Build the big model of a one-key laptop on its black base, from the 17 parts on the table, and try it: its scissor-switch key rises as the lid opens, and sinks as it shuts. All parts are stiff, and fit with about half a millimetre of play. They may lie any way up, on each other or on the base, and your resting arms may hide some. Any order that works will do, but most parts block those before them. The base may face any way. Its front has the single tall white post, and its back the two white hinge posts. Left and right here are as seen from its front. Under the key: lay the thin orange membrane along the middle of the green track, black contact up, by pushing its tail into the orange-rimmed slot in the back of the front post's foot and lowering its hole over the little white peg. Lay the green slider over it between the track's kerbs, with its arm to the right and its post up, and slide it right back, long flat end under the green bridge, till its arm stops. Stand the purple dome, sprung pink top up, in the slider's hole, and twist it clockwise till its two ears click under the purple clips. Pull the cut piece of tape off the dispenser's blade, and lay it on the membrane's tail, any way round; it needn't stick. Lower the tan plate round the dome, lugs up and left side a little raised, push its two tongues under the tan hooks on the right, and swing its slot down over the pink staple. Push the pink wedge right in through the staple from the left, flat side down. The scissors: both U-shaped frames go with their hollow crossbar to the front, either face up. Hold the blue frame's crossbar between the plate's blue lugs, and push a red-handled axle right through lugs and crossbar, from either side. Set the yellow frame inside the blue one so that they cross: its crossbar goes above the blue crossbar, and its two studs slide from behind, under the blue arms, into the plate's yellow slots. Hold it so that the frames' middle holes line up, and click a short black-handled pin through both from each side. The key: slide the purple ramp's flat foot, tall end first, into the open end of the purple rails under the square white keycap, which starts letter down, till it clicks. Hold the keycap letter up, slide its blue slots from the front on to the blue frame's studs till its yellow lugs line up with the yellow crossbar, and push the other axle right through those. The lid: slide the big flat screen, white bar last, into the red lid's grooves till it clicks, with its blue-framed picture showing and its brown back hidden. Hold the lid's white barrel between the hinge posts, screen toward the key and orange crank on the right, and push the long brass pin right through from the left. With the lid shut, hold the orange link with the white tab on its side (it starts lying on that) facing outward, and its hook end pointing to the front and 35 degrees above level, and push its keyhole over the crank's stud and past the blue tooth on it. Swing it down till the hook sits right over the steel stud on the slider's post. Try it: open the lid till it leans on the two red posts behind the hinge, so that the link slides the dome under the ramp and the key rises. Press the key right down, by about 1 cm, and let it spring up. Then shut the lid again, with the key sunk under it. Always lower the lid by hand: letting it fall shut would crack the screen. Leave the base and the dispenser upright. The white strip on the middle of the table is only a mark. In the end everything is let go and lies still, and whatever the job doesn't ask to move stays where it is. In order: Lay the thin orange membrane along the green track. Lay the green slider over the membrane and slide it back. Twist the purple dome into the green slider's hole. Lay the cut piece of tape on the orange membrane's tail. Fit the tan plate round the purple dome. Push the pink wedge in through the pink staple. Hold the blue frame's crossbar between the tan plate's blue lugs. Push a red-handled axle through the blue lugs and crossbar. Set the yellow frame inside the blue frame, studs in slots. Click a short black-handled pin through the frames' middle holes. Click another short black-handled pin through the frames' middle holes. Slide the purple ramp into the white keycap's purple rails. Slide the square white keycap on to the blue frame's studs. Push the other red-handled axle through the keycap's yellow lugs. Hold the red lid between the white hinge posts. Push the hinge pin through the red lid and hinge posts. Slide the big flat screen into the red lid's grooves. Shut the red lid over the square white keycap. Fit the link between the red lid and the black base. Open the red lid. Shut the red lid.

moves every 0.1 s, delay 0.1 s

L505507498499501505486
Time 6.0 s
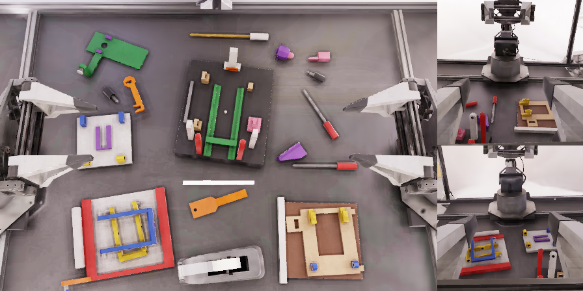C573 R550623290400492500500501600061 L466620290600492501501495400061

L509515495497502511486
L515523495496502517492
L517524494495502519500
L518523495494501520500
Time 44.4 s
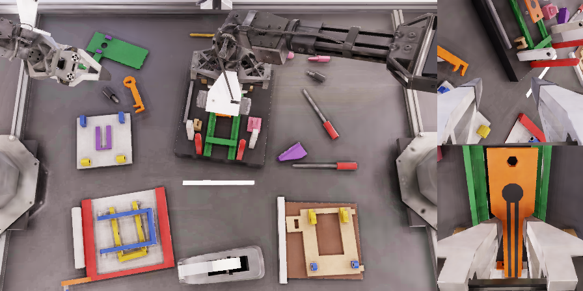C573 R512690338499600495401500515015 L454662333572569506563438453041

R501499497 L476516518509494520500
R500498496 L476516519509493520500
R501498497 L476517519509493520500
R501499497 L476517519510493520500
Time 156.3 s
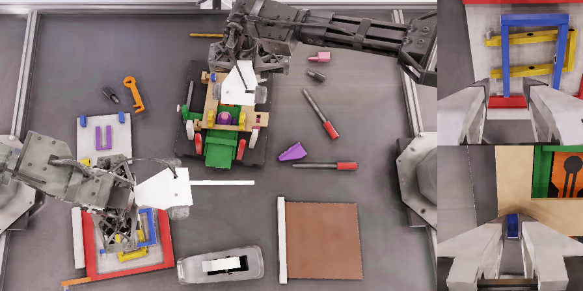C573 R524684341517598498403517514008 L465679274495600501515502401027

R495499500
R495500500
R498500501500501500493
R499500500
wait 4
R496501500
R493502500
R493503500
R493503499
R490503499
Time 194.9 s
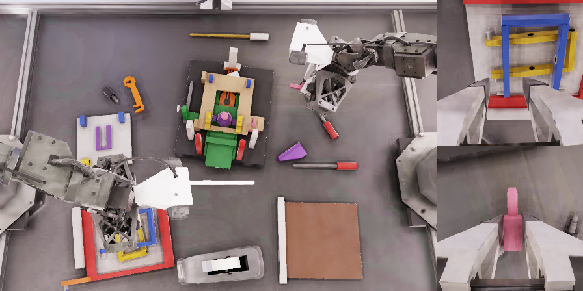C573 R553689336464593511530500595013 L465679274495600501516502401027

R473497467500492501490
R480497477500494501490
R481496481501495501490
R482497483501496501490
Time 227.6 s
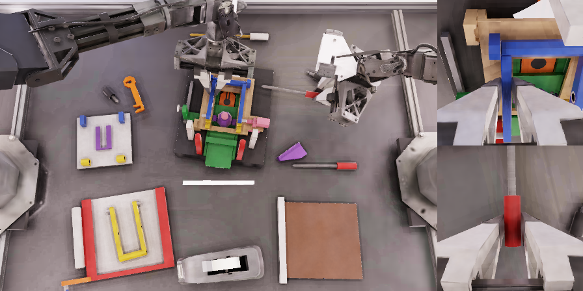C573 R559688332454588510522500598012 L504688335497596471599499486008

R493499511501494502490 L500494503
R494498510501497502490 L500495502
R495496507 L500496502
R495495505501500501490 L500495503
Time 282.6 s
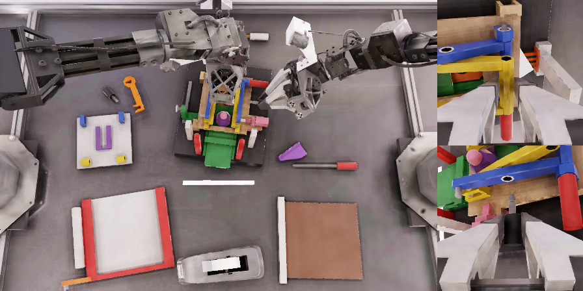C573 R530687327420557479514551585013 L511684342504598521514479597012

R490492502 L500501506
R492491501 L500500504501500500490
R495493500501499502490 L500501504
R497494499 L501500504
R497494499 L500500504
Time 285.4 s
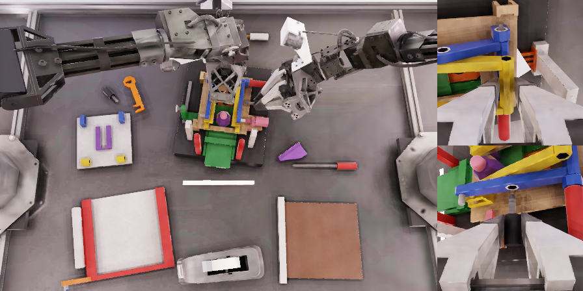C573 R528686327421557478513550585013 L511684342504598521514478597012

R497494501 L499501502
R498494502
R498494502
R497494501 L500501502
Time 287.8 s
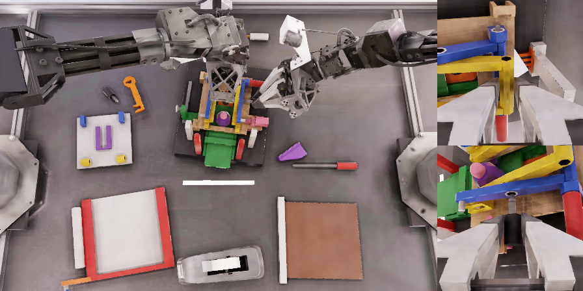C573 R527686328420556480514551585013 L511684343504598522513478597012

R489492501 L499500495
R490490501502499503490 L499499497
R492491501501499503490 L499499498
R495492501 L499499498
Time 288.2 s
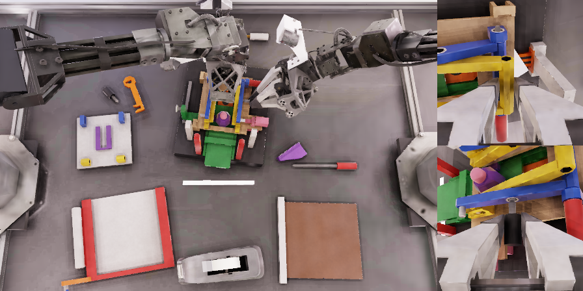C573 R526686328420556479514551585013 L511684343504597522513478597012

R498493501502499502490 L499500498
R499494502 L499500497
R498493501 L498500498
R498493501 L498500498
R498493500 L499499498
R498494501 L499500497
R498494500 L499499498
R498493501 L499500497
R498494501 L499500497
R498494501 L499499498
R498494501 L499500497
R498494501 L498500498
R498494501 L499500497
R498494501 L499499497
R498494500 L499500497
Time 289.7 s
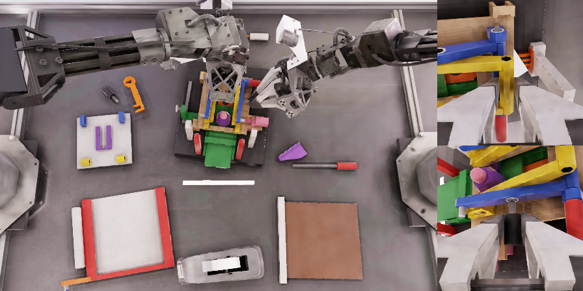C573 R526686328420556479513550585013 L511684343504597522513478597012

R498495501 L498500497
R498495500 L499499497
R498495501 L499499498
R498495501 L499499497
R498495501 L499500497
R498495502 L499499497
R498495501 L499499498
R498496501 L499499497
R498495501 L498500498
R498495501 L499500497
R498495501 L499500498
R498495501 L499499498
R495495501 L499499494500501500490
R492494500 L500499491501502500490
R493494501 L501499491
R493493500 L500498492
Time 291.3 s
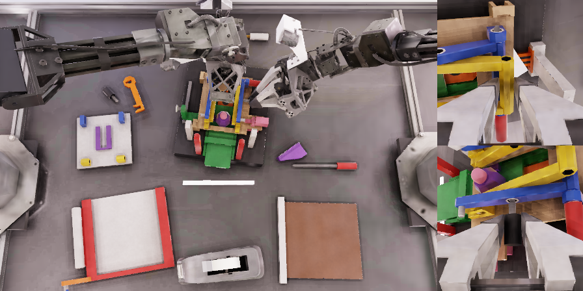C573 R525685328420556479513550586013 L512684343505597523514477596012

R495495499 L500498492
R494494500 L499499493
R493495499 L500498492
R492495500 L500500494
R491495499 L499499497500500500490
R491495500 L500499496
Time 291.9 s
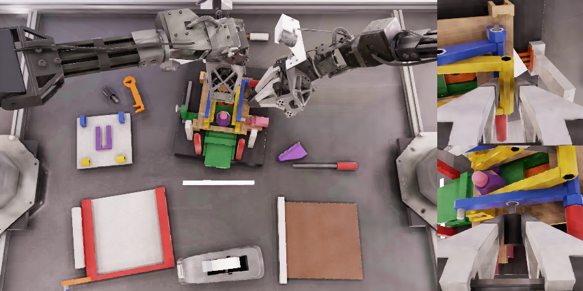C573 R525685328420556479513550586013 L511684343505597523514476596012

R490495500 L500500495
R490495500 L499500495
R490495500 L500499495
R492496500 L500500494
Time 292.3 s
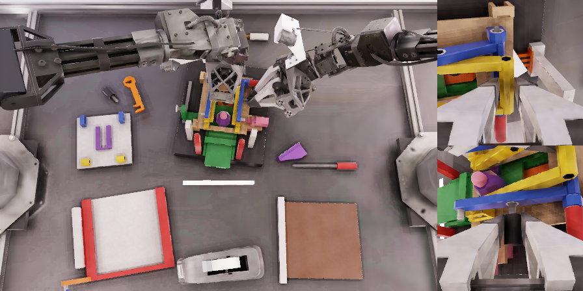C573 R525685328420557480513549586013 L511684343505597523513476596012

R495498500 L500499495
R495498500 L500499495
R494497501 L500499494
R495498500 L500499495
R495497500 L500499495
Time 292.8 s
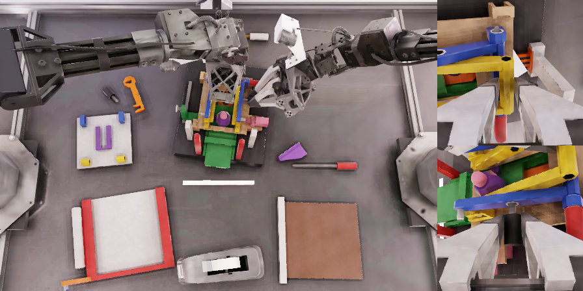C573 R525685328420557479512549586013 L511684343505597523513476596012

R494497500 L500500494
R495497501 L500499495
R495497500 L500499495
R494497501 L500499495
R495497501 L500499495
R495497500 L500499495
R495498500 L500499495
R495498500 L500499495
R495498500 L500499495
R495498500 L501499494
R495498501 L500498494
R495499500 L500499493
R496499500 L500499493
R496500500 L500498493
R496500500 L500498491
R495499500 L500498491
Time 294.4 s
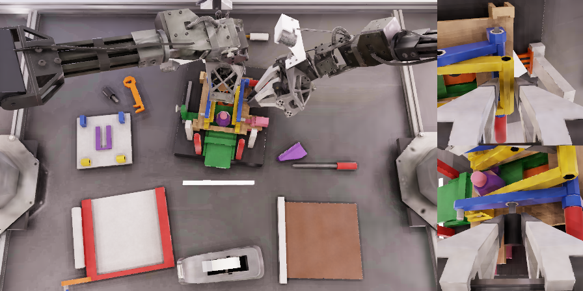C573 R525685328420556479512549586013 L511684343505597523513476596012

R496499499 L501497492
R496500500 L501497492
R495499499 L500498492
R496500499 L500499493
R496499500 L500498493
R496499500 L501497492
R495500499 L500498491
R495499499 L500499492
R496499500 L501497493
R496500500 L500498492
R496499499 L500499492
R495499499 L501498492
R496500500 L500497493
R496499500 L500498492
R495499499 L500498492
R496499499 L500498492
R496499500 L501498492
R495499499 L501497492
R496499499 L500498492
R496499499 L500498493
R496499499 L500498494
R496499500 L501498493
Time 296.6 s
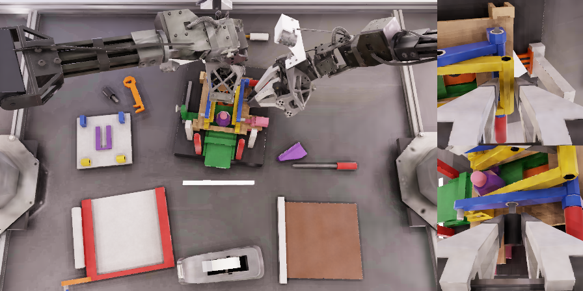C573 R525685328420556479512549586013 L511684343505597523513476596012

R496499499 L500497494
R496499500 L501497493
R496499500 L501497493
R496499500 L501498494
R495499499 L500497494
R495499499 L501497493
R496499499 L500498493
R496499499 L501497493
R497500500 L501498494
R497500499 L500498494
R498500499 L500498493
R499500499 L501498493
R499499499 L500498493
L501497494
R500500499 L500497494
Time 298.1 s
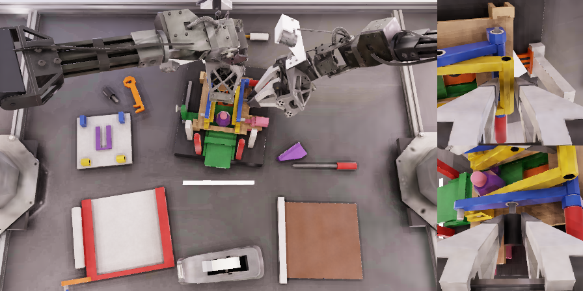C573 R525685328420556479512549586013 L511684343505597523513476596012

R500499499 L500498494
R501500499 L500498494
R502501498 L500497494
R502500498 L500497494
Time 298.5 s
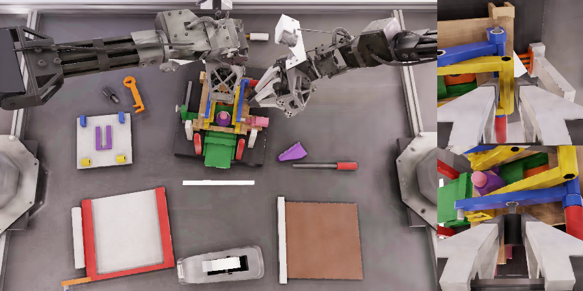C573 R525686328420556479512549586013 L511684343505597523513476596012

R502500499 L500498495
L501498495
L501497495
L500498496
L501497496
L500498497
L501498497
L500498497
L500498496
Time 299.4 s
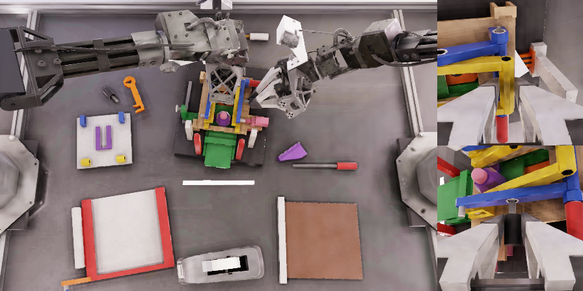C573 R525685328419555480512550586013 L511684343505597523514476596012

L500498496
L500498497
L500497498
L501497497
L500497497
L500498497
L500498497
L501497498
L501498497
R498500500 L500498497
R496500500 L500499497
R495500501 L500499497
R493500501 L500497497
R493501502 L500498497
R491500501 L501497498
R491501501 L501497497
R490500502 L500497498
R490499501 L500498498
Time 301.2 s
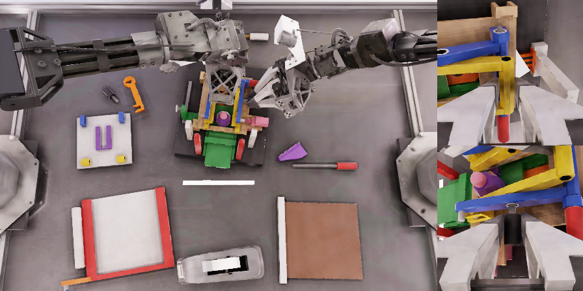C573 R524686328420556479512550586013 L511684343505597523514476596012

R490499501 L500498498
R490499501 L500498497
R490499501 L500499497
R491499501 L500499497
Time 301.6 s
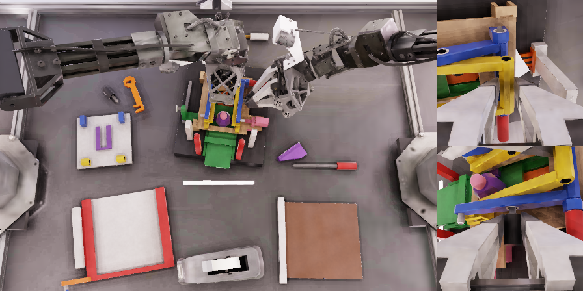C573 R524686328420556479512550586013 L511684343505597523514476596012

R493500501 L501498497
R493499501 L500499497
R493499501 L500498498
R493500501 L500499497
R493499502 L500499497
R493499501 L501498497
R494499501 L501498497
R494499501 L500499497
R494499500 L500499497
R494499502 L500499497
R494499501 L501498497
R493499501 L500498498
R494499500 L500499497
R493499501 L500499497
R491499502 L501499498
R490499501 L501498499
R490499502 L501499499
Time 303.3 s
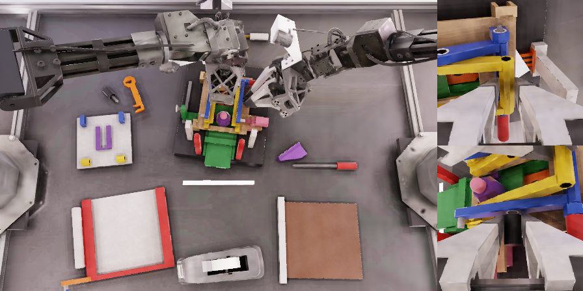C573 R523686328420556479513550586013 L511684343505597523514476596012

R491500501
R492499501
R493499501 L501500498
R492499500
R493499501
R493499501
R493500501
R493500500 L501499499
R492499500
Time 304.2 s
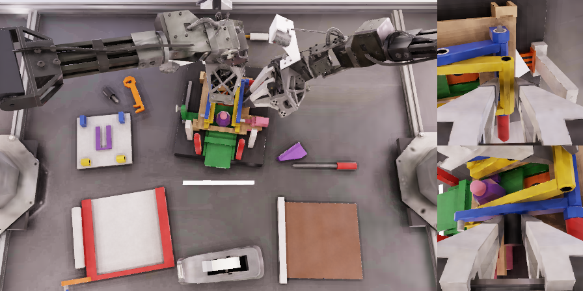C573 R522686328420556479513550586013 L511684343505597523514476596012

R492499501
R493500501
R492499501
R493499501
R493499501
R493500501
R492499500
R493500501
R495499501 L501500500500500500514
R497500500 L500499500499500500511
R499500500 L500501500500500500509
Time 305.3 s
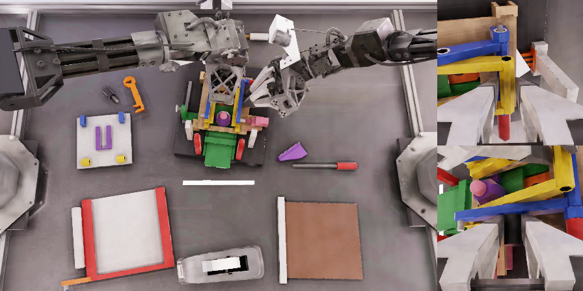C573 R522686328420556479513550586013 L511684342504597522515477596022

R500499500
L501501502
L500501503
L500500502
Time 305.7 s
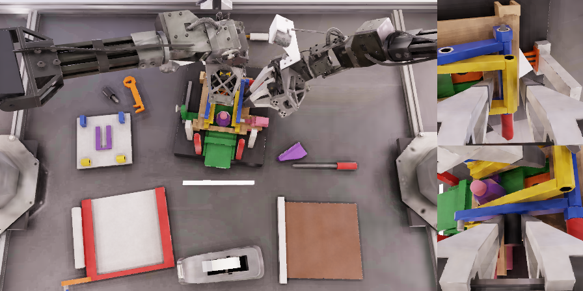C573 R522686328419555479512550586013 L511684342504597522515477596022

L500500503
L500501503
L500500503
L500500503
L500500503
L500501502
L500500503
L500501503
L500500503
L500500503
L500500503
L500501504
L500500503
L500501503
L499491502501498499500
L499480501
L497468498500500498500
L496458497501502497500
L495464499500510498500
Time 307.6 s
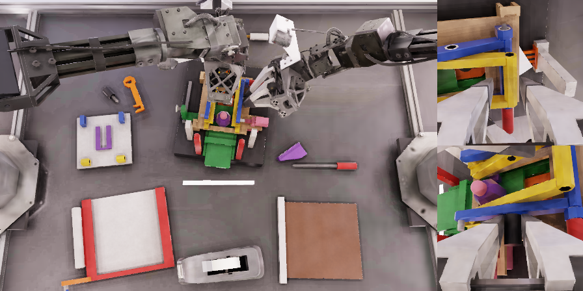C573 R522686328419555479512550586013 L510677341504598522516478596022

L493475503500516500500
L492480506500519500500
L491481507500519499500
L487480509501519500500
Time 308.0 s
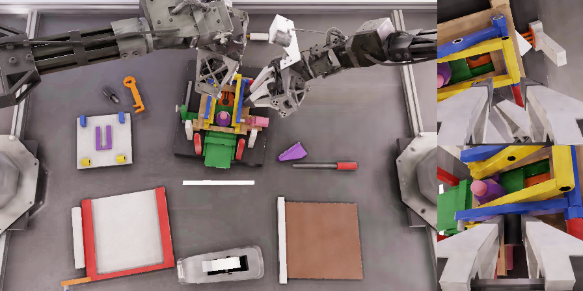C573 R522686328419555479512550586013 L509670339508598519541479589022

L484479509501519500500
L481480508501519500500
L479481508501519499500
L476484508501519500500
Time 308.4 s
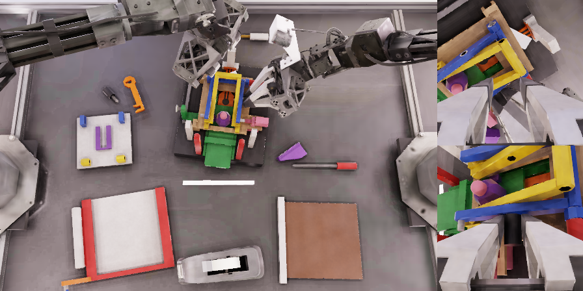C573 R522686328419555479512550586013 L504663340513598516564479574022

L474486508501519501500
L478492508501519502500
L483496507501519502500
L486499506501519502500
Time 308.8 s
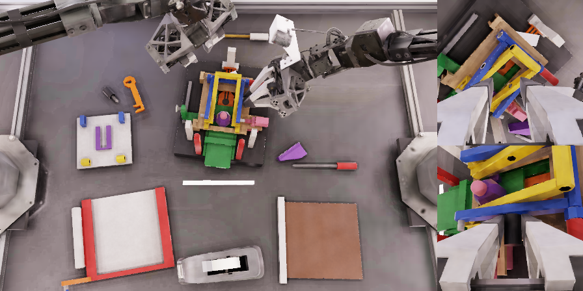C573 R522686328419555479512550586013 L498659341515598513583480553022

L486500506500519502500
L486499507501518501500
L484500507501518501500
L481501507501519501500
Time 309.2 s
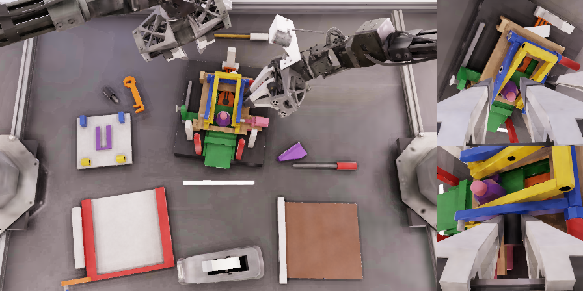C573 R522686328419555479512550586013 L494659341516598509594482528022

L479500507501519501500
L477501509501519501500
L476502508500519501500
L476501507500519500500
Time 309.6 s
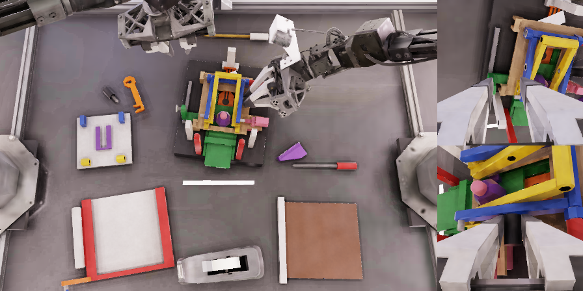C573 R522686328419555479512550586013 L488659342516599505599484499022

L476502507501518500500
L476502507501518499500
L476502507501519499500
L476502506501519499500
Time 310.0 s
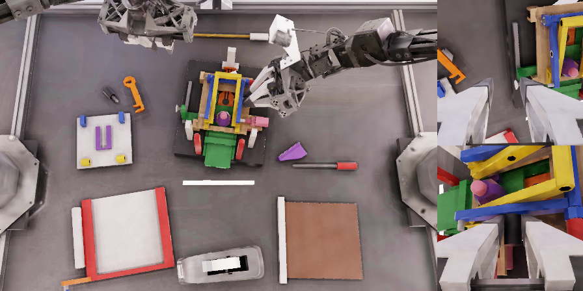C573 R522686328419555479512550586013 L480658343518598500594483472022

L476503507501518499500
L476503506501518499500
L475503506502518498500
L475503506502519497500
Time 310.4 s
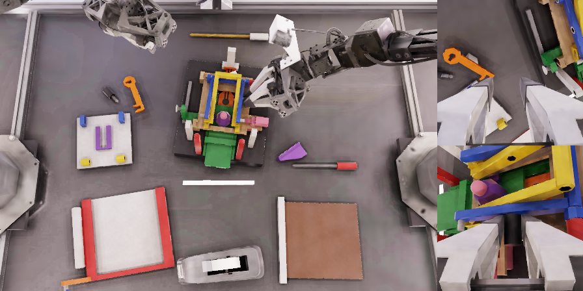C573 R522686328419555479512550586013 L473658344519598497583482446022

L475503506502519497500
L476503506502518497500
L476504505502518497500
L478504505503518497500
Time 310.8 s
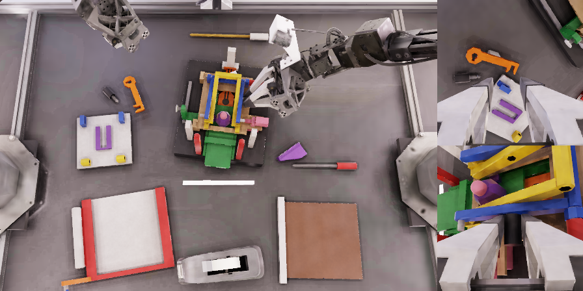C573 R522686328419555479512550586013 L465658345522597494563481425022

L480505504503517497500
L483505504503517496500
L484505505503518496500
L485506505503518496500
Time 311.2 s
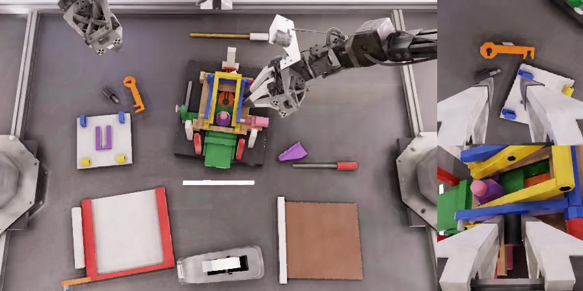C573 R522686328419555479512550586013 L460658345525597492539483410022

L485507504503517496500
L485508503503517496500
L485509503502518496500
L482512505502518496500
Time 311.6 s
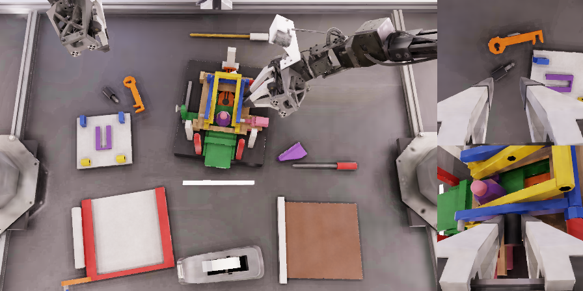C573 R522686328419555479512550586013 L456659346528596490512486402022

L479517504501518496500
L478522504500517496500
L479524503499517496500
L482528502498517496500
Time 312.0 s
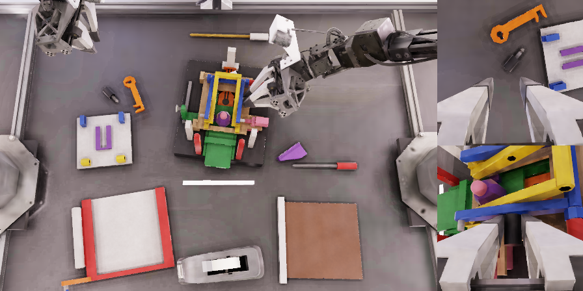C573 R522686328419555479512550586013 L449664347530594485484490402022

L485532501497518497500
L487532501497517496500
L489531501496517495500
L490530501496517495500
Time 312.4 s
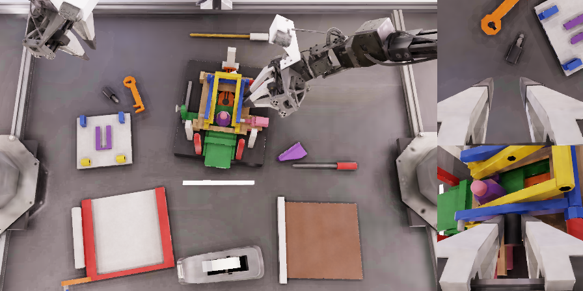C573 R522686328419555479512550586013 L445672347530592477457492410022

L491528501497516494500
L493521499497509496500
L494519498497507496500
L495519498497507496500
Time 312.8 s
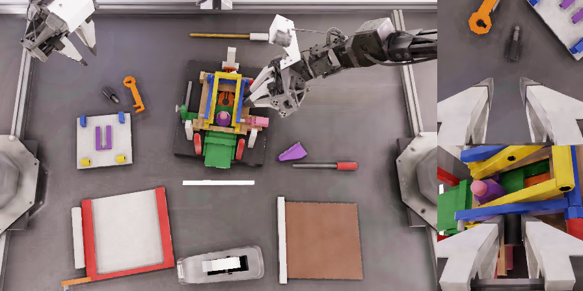C573 R522686328419555479512550586013 L443677348531590471440495420022

L493519499497507496500
L493516499497504497500
L494515498497503497500
L494515498497503497500
